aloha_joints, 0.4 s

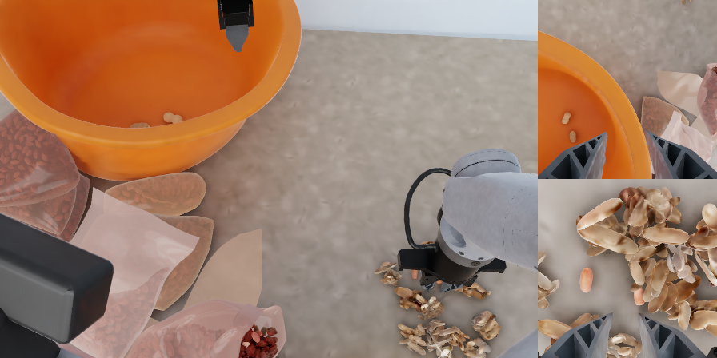R joints 6 -58 -56 -76 124 41 -4, 438 -240 13, -1 1 -100, 39 -92 -1, 18. L joints -50 -88 68 -72 -96 47 -62, 470 90 353, 0 0 -100, -87 -49 0, 28. Camera 1 -166 856, 51 23 -83, 41 -91 0
[-0.870, -1.543, 1.184, -1.249, -1.671, 0.829, -1.086, 0.34, 0.104, -1.016, -0.984, -1.319, 2.161, 0.720, -0.077, 0.21]

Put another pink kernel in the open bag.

[-0.870, -1.543, 1.184, -1.249, -1.671, 0.829, -1.086, 0.35, 0.096, -1.073, -1.015, -1.238, 2.104, 0.732, 0.022, 0.21]
